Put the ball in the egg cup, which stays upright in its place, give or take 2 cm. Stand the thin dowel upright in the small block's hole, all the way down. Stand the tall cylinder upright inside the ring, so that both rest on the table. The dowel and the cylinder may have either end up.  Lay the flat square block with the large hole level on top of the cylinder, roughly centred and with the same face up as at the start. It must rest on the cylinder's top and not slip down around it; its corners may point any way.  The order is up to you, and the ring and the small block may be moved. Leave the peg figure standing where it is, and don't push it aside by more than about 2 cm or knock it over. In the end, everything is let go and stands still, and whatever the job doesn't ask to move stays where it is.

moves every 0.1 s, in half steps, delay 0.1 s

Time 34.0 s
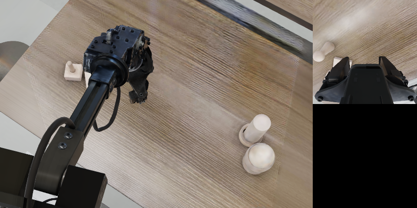C571 R486671318498600500464499593051

R451516526500506500500
R459518520500504500500
R463522520500512500500
R463526516498510500500
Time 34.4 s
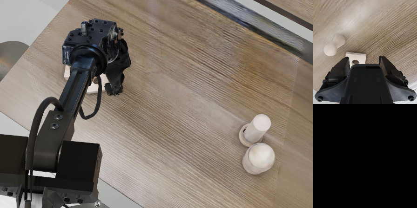C571 R477675323498600500474500596051

R469520515500506500500
R473514513500504500500
R486506509
R492508508502502500500
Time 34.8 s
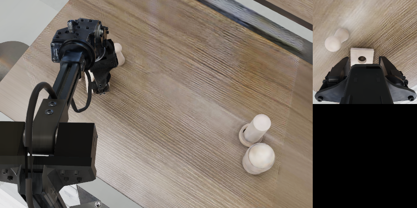C571 R473679324498600499478501597051

R492510508502506502500
R490512508
R492512508502504502500
R492510508502506502500
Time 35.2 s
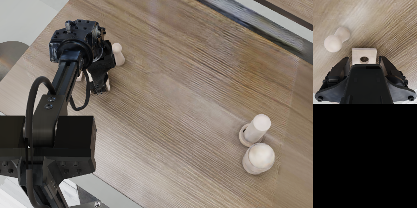C571 R472681325498600500480500598051

R492510508502506502500
R492506506
R494500504
R496498504
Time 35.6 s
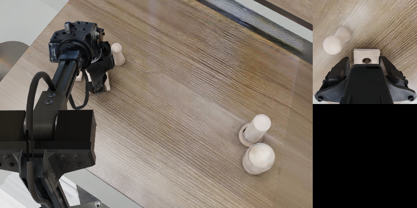C571 R471683326498600500482500598051

R496498504
R498498504
R498498504
R496498502
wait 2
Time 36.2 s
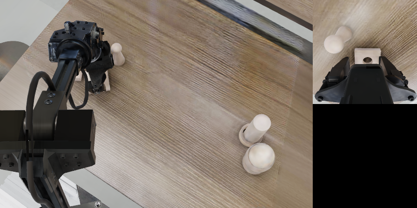C571 R471682326498600500482499598051

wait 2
R500504496
R500508494498500500500
R500512490
R501514488
R500514490496500500500
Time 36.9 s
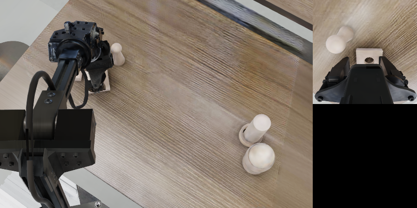C571 R471683327498600502483498598051

R500514492
R500514494
R500514494
R500500500500500500500
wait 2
R500504496
R500488502500500500500
R500470508504500500500
R506484492498504500500
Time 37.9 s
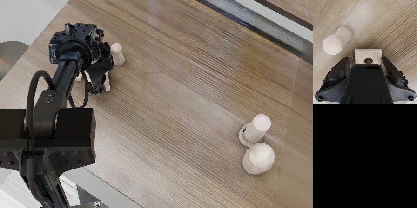C571 R471684326498600501483499598051

R513502475494506500500
R511514480494504500500
R508520492
R504518496
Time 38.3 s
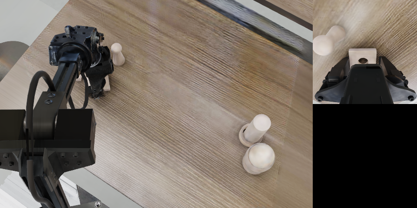C571 R471684325498600500483499599051

R504512496
R504510494
R504506494
R504502496
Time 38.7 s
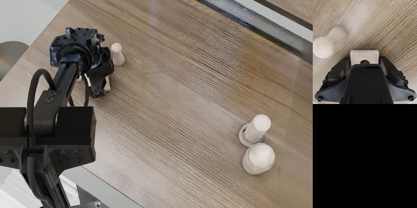C571 R471686325498600500483499599051

hold
R504502496
R504502496
R504500498498502500460
R502500498498500500460
R502500498498500500460
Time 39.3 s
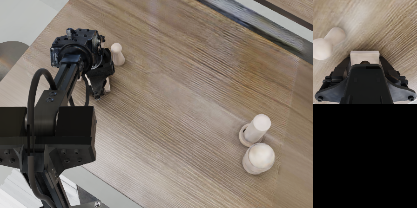C571 R471686325498600500484500599044

R500500500500500500460
R500500500500500500460
R498476504502496498490
R494452510504490496490
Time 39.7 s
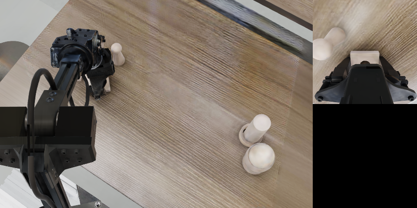C571 R471685323497600497484502599044

R512432503504488496490
R532422497506490498490
R559422487506490498490
R581426480506490498490
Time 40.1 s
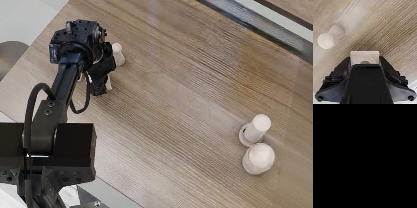C571 R475675321497600496476503597044

R583440474504494498490
R579452476504498496490
R573462477504496496490
R573466475504496496490
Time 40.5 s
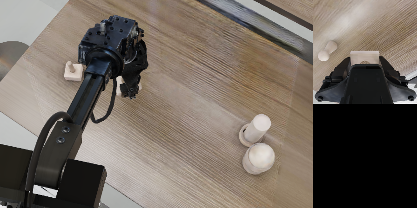C571 R491666316497600497469502595044

R573468473502496496490
R573470471500496496490
R575478471500496498490
R577484470500496498490
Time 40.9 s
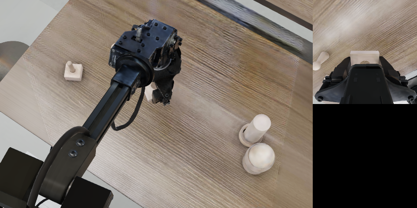C571 R504662312497600497462501593044

R576488469498498500490
R574488469498498500490
R576486469500496498490
R572488467498496500490
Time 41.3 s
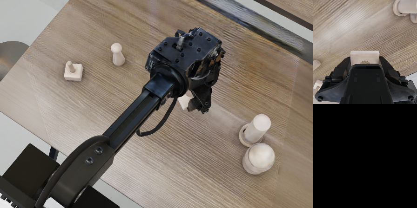C571 R516659308498600499458500591044

R574492467500498500490
R576494469502496502490
R567496471502498502490
R557500473500500500490
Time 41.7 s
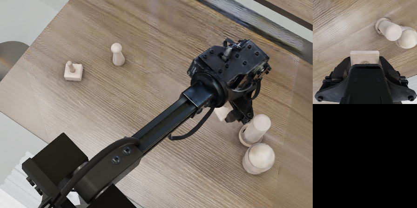C571 R531658302498600499453500588044

R545502476498498500490
R537502482500498502490
R531502487500498502490
R525500489
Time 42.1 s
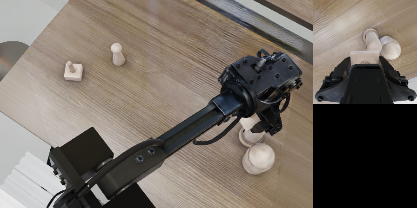C571 R538658299498600498451500587044

R514498495
R510502496500498498490
R512504499
R512506497500496498490
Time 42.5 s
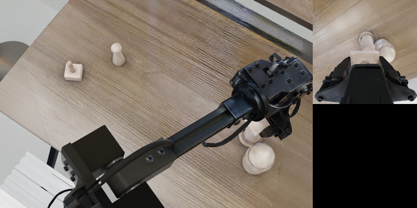C571 R539659298497600497451501587044

R516508497
R516506499
R512504499
R508500500
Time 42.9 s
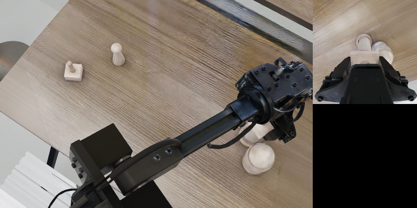C571 R541661297497600497450501587044

R506498502
R504496504
R504494502
R504494504
R502496502
hold
